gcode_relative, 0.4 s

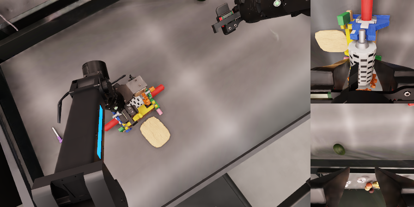R 445 -300 328, 48 -7 -87, 10 99 -2, 46. L 451 27 110, -12 -26 -96, 99 2 -13, 46. Camera 298 22 767, 16 -11 -98, -58 -81 -1

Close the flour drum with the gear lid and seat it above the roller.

T1 G91 G1 X0.0 Y0.0 Z0.0 A0.0 B0.0 C0.0 S46.2
T2 G91 G1 X0.4 Y-0.3 Z-5.8 A0.0 B0.0 C0.0 S0.0
